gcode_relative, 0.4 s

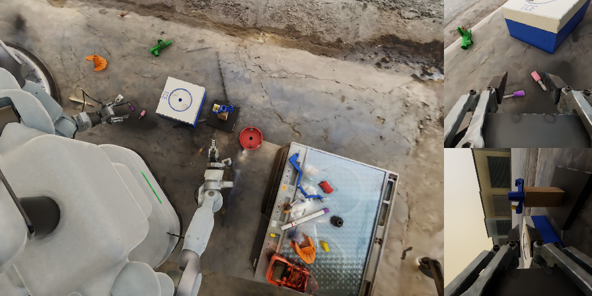R 385 41 146, 58 81 -9, 0 -11 -99, 11. L 118 395 96, 81 -2 -59, -17 -97 -20, 56. Camera 319 -126 1253, 6 9 -99, 83 -56 0

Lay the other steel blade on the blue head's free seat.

T1 G91 G1 X0.0 Y0.0 Z0.0 A0.0 B0.0 C0.0 S10.8
T2 G91 G1 X-52.6 Y59.3 Z-50.9 A-9.1 B7.5 C17.3 S56.8
